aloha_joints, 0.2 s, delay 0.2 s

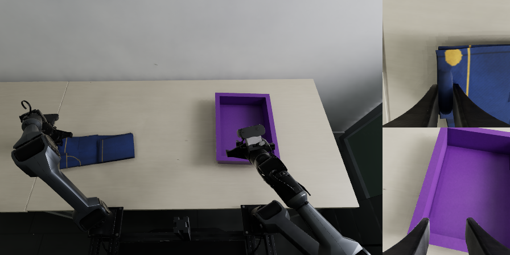R joints 28 52 -36 -20 41 30, 239 -228 237, 69 11 -71, 15 -99 0, 35. L joints 37 123 -87 4 55 28, 330 575 53, 1 10 -99, 12 -99 -10, 12. Camera -102 -39 968, 49 0 -87, 0 -100 -1
[0.647, 2.148, -1.513, 0.075, 0.960, 0.492, 0.12, 0.482, 0.907, -0.637, -0.357, 0.709, 0.531, 0.35]

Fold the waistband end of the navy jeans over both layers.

[0.666, 2.137, -1.557, 0.090, 0.975, 0.519, 0.00, 0.482, 0.907, -0.637, -0.357, 0.709, 0.531, 0.36]
